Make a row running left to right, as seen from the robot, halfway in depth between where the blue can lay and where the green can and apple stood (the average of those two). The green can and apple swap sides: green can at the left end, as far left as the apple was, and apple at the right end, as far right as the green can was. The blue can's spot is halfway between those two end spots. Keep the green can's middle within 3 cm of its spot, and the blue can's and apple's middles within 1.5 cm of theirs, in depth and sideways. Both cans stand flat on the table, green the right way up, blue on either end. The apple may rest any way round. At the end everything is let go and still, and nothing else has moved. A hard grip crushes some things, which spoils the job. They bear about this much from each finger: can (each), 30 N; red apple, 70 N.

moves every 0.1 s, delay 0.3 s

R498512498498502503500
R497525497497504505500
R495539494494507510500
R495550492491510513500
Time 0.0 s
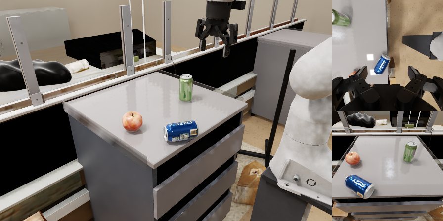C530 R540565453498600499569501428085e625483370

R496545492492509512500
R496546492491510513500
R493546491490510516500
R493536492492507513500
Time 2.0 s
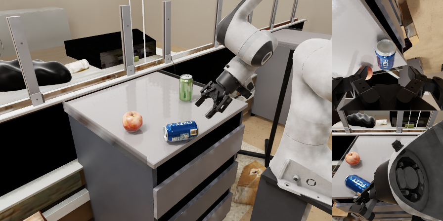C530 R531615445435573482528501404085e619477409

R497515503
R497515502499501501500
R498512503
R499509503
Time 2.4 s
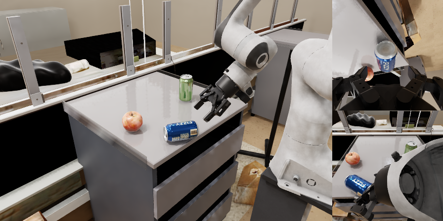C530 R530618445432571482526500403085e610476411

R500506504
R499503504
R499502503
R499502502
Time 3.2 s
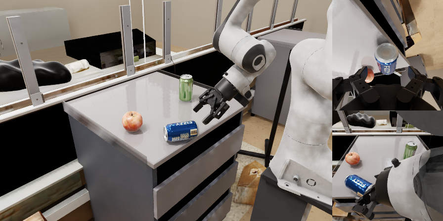C530 R529620446431571482525500403085e603475412

hold
hold
hold
hold
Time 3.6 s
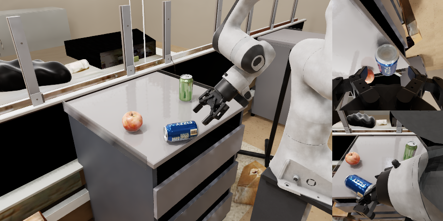C530 R529621446432571482526500403085e601475412

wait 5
R493507498
R486515496500499501500
R480525495
R479536496501497496500
R481540498501497494500
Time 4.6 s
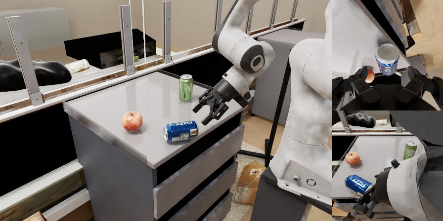C530 R528621445430569482524500403085e599476412

R483540498501497493500
R487534498500497494500
R491526497500497495500
R496517498500498496500
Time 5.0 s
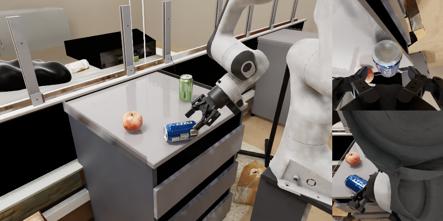C530 R520627444428568483524501403085e579478410

R499510499
R500505498
R500503497
R500503496
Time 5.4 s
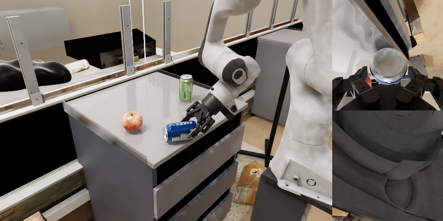C530 R518633444431570482527501404085e566482408

R500503496
R500503497499500499478
R500503497499500499478
R501493499499500499479
R502482500499501499494
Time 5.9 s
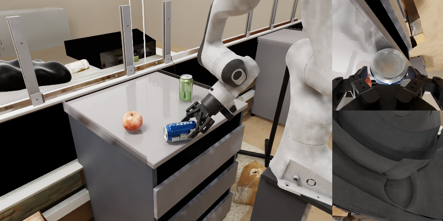C530 R517633443431570481527501404085e565482408

R502477504501500495500
R500471505501499492500
R496467507503497488500
R494465510504495485500
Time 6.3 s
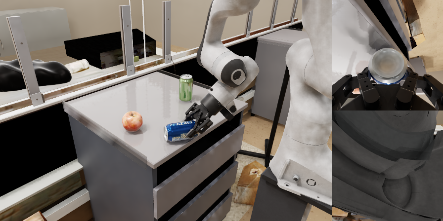C530 R518633444433572482527501404064e567481408

R493466513506494482500
R493469514507493481500
R492473515508493481500
R494477516509492481500
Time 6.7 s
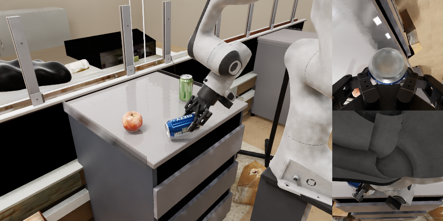C530 R519628447447583482531499405064e577478408

R495480518510492481500
R497482521511492481500
R497482525512492481500
R497482525512491481500
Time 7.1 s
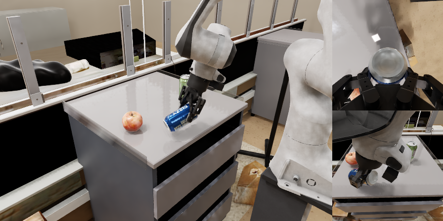C530 R517622451469594484539498408064e585476408

R496484526513491481500
R496487527513491481500
R496491528514491480500
R496494529515491479500
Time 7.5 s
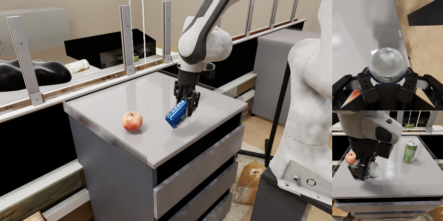C530 R516618456493600494549498413064e586476408

R496497530517491479500
R495498531518491479500
R494498530518491480500
R493498529518491481500
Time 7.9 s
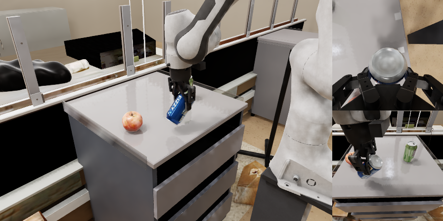C530 R516616461511599505556498417064e582476408

R492497529519491481500
R492497529520491482500
R493497523516493487500
R493499521515494489500
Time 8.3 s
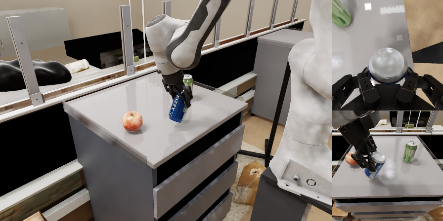C530 R516616467530593521563497423064e572479406

R494499520513495491500
R495498520514496491500e479511499
R495497518512496493500e484509500
R494498516511497493500
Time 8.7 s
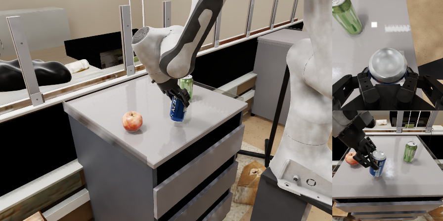C530 R515618471542583536569497428064e562483404

R495500516511497494500
R495500516511498494500
R495498515509498496500
R494496513508498498500
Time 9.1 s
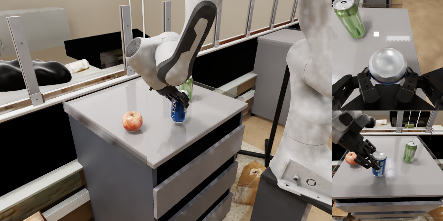C530 R515619472547577543571496429064e557485403

R494493512506498500500
R494491511506499501500
R495490510505499501500
R495490510505499501500
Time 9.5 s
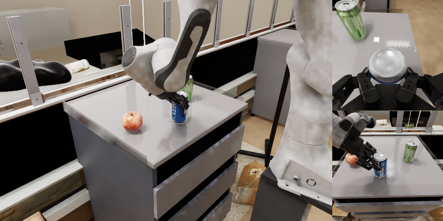C530 R515622474551572547571496430064e553488403

R496491508504499501500
R498494505
R500496502
R501498500
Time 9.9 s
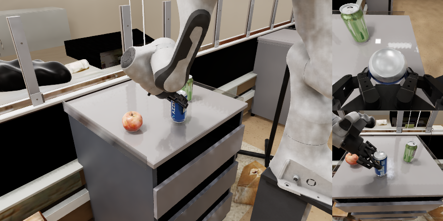C530 R514620475550571550571498430064e553488403

R502498500
R501498499
R501499499
R501499498
